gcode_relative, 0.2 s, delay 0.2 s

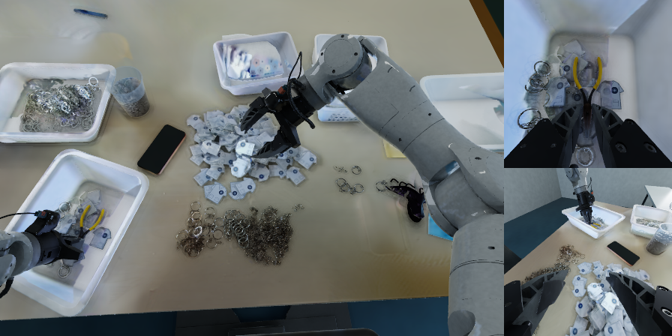R 456 0 177, -27 74 -62, 94 35 1, 67. L 291 428 25, 35 -13 -93, -33 -94 1, 13. Camera 95 17 799, 43 -2 -90, -5 -100 0

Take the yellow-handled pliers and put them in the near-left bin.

T1 G91 G1 X0.0 Y0.0 Z0.0 A0.0 B0.0 C0.0 S68.4
T2 G91 G1 X-0.1 Y0.3 Z0.0 A0.0 B0.0 C0.0 S33.5
